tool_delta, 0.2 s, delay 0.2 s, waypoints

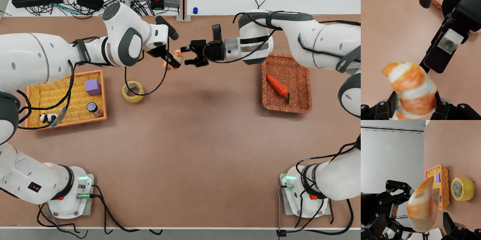R 2 760 559, -98 19 -3, 19 98 2, 89. L -32 779 548, 50 86 10, 54 -22 -81, 57. Camera 1042, -1 94 34, 100 1 0

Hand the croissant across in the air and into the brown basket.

R515505528501501501499 L501501500500500499461
